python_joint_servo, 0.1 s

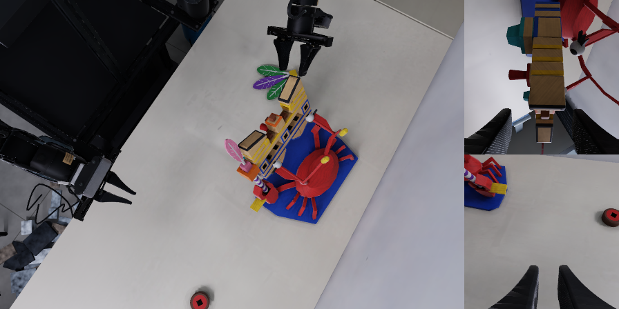R joints 14 37 -25 -4 31 5, 223 -267 227, 79 11 -60, 15 -99 3, 15. L joints 8 90 -70 -57 67 -45, 372 192 240, 35 -68 -64, 87 -2 50, 51. Camera 453 -195 964, -12 18 -98, 84 55 0
right.servo_j([0.251, 0.654, -0.437, -0.073, 0.533, 0.092])
right.gripper.move(0.015)
left.servo_j([0.146, 1.574, -1.221, -0.999, 1.165, -0.786])
left.gripper.move(0.051)

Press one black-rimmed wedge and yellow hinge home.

right.gripper.move(0.016)
left.servo_j([0.133, 1.593, -1.215, -1.035, 1.135, -0.762])
left.gripper.move(0.052)
